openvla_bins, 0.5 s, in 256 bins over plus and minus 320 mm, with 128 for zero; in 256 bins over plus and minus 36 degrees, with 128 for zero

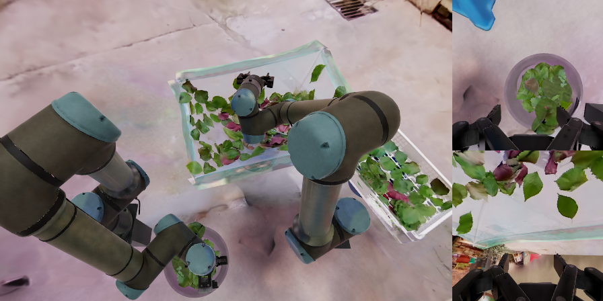R 133 -312 1002, 26 -55 80, -97 -16 20, 73. L -69 417 899, -1 45 89, -100 6 -5, 85. Camera 1363, 2 -45 -89

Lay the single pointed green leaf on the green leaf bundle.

101 136 183 147 81 127 215 128 128 128 128 128 128 248
